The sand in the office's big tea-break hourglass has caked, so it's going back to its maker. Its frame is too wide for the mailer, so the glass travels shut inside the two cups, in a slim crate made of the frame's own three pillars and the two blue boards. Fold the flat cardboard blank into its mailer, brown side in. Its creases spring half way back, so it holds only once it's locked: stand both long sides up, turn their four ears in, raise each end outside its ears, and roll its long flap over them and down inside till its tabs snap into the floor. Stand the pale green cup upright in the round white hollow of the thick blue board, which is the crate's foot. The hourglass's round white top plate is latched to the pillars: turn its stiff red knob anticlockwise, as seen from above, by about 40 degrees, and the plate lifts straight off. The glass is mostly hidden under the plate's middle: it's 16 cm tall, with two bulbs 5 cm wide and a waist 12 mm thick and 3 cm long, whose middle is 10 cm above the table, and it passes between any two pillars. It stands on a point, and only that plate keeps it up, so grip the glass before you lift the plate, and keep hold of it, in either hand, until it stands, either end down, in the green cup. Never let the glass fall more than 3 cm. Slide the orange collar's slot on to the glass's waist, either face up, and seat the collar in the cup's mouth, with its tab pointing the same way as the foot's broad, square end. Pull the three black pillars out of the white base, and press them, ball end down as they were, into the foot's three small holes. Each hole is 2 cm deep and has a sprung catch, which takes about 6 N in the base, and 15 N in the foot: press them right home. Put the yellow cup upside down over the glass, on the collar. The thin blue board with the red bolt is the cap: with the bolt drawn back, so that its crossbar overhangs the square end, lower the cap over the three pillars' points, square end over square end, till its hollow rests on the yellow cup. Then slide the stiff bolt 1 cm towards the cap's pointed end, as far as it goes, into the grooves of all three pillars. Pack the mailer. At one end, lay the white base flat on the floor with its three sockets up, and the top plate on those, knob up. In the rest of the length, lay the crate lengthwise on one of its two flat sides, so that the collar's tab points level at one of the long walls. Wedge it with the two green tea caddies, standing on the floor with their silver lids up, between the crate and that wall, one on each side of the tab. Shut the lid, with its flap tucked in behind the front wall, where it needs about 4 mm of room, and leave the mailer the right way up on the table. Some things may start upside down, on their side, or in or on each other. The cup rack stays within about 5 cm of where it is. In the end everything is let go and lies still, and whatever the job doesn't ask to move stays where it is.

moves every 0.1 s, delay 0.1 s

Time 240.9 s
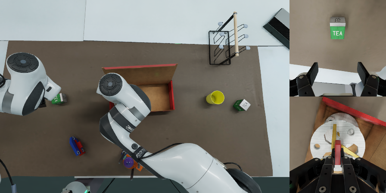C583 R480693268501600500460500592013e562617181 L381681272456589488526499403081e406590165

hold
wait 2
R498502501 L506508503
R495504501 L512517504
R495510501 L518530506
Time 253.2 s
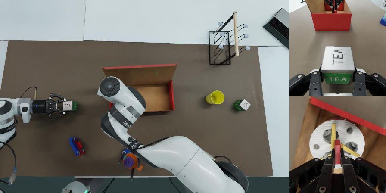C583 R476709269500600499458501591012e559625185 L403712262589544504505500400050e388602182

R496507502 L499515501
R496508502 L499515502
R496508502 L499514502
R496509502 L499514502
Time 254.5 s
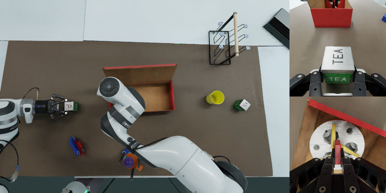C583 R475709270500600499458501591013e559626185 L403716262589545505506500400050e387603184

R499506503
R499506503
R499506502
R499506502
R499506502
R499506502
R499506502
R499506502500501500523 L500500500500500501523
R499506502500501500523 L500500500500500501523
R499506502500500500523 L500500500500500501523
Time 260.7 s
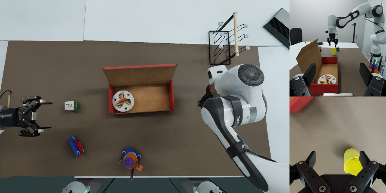C583 R584688272504600498557499582087e598588159 L418645248600500505505500400088e390586151

R525508500501510505500 L498502502
R526509500501511504500 L498502503
R531511500501512504500 L499502503
R522509501501509504500 L499502502
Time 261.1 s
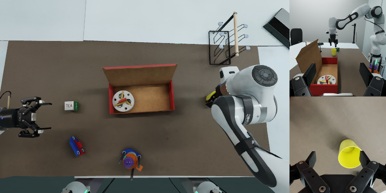C583 R596691272504600498566499575087e600588159 L418645247600500506506500400088e390586150

R519511501502510504500 L499502502
R515513502502510504500 L499502502
R513514503502510504500 L499502502
R511514503501509504500 L500502502
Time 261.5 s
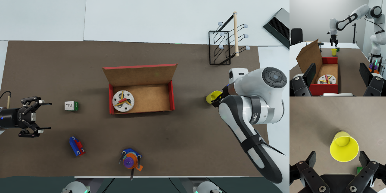C583 R604694271503600498573499568087e601588159 L418645248600500506506500400088e390586150

R506511504501507504500 L500501502
R502511505501507504500
R499512507501507503500
R498514507501507503500
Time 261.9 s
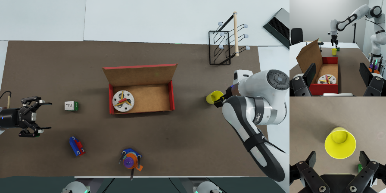C583 R607696270503600498578499563087e602588159 L418645248600500506506500400088e390586150

R497515508501506503500
R498515508501506503500
R498515508501507503500
R498513508501506503500
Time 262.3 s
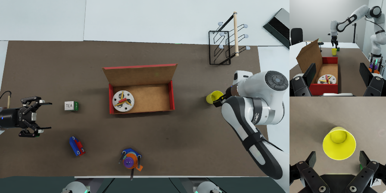C583 R608699270503600498582498558087e602588160 L418645248600500506506500400088e390586150

R497510508501504504500
R496507508501502504500
R495506508501501503500
R495505508501501503500
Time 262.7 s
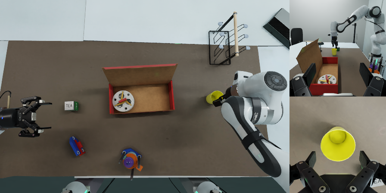C583 R609700270503600498583499556087e602589161 L418645248600500506506500400088e390586150

R494505508501501503500
R495505507
R497503505
R498501504
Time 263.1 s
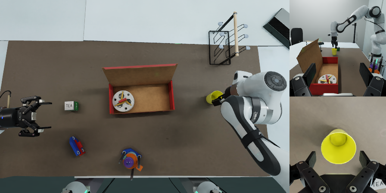C583 R608701271501600499584500554087e602589161 L418645248600500506506500400088e390586151

R499499503
R499498503
R499498501
hold
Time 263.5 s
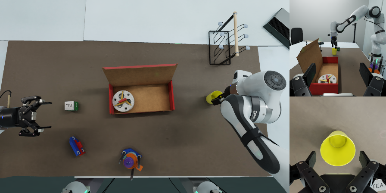C583 R608701272500600499584500554087e602589162 L418646248600501506506500400088e390586151

hold
hold
hold
hold
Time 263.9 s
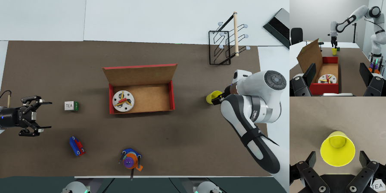C583 R608701273500600500584500555087e602590162 L418646248600501506506500400088e390586151

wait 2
R500507498
R500512498
R500516498
R500514499
R500513500
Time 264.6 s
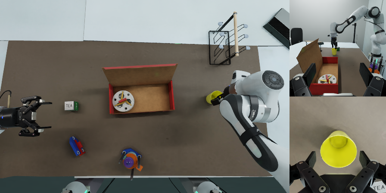C583 R607704272500600497584501555087e602590163 L418645248600500506506500400088e390586151

R500511501
R500510501
R500510500
R500511500
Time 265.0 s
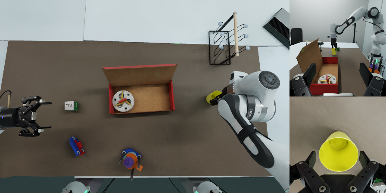C583 R607707272500600497584502555087e602591165 L418645248600500506506500400088e390586151

R500509500
R500508500
R500506500
R500504500
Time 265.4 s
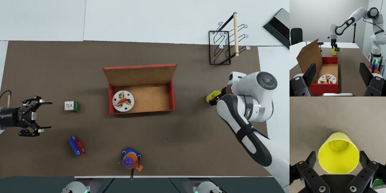C583 R608709272500600497584502555087e602591166 L418645248600500506506500400088e390586151

R500503500
R500503500
R500503500
R500502499
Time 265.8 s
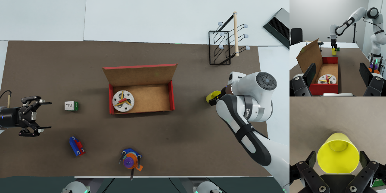C583 R608710272500600498584501555087e602591166 L418645248600500506506500400088e390586151

hold
R500499499501499500460
R500498499501499500460
R500497499501500500460
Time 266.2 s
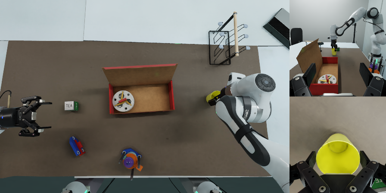C583 R608710272500600499583500555076e602591166 L418645248600500506506500400088e390586151

R500497498500500500460
R500497498500500500460
R500497498500500500460
R500497498
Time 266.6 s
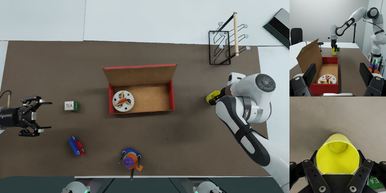C583 R608710272500600499583500555076e602591166 L418645248600500506506500400088e390586151

R500498499
hold
hold
hold
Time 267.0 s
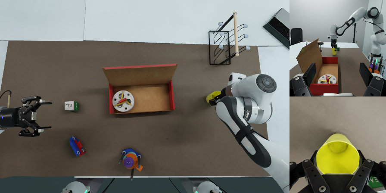C583 R608710272500600499583500555076e602591165 L418645248600500506506500400088e391586151

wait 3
R500485500 L512497496
R500470500 L524493493
R500471500 L523493493
R493465498498501504490 L532491490
R486463496497503508490 L537489488
